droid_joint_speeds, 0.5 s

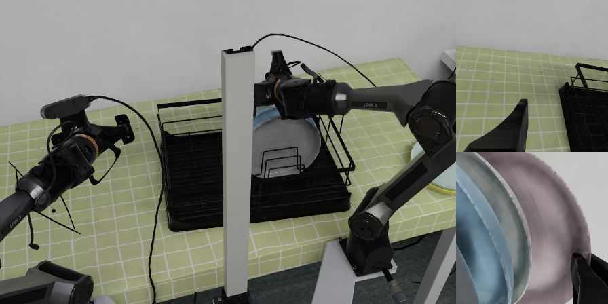R joints 41 70 -42 -79 43 4, 334 -204 238, 90 -14 -42, 43 4 90, 4. L joints -37 48 -31 53 24 -77, 264 184 237, 86 -25 -45, -14 -96 26, 100. Camera -600 168 957, 70 -20 -68, -27 -96 0

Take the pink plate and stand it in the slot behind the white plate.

[0.00, 0.00, 0.00, 0.00, 0.00, 0.01, 0.99, 0.00, 0.00, 0.00, 0.00, 0.00, 0.00, 0.00]
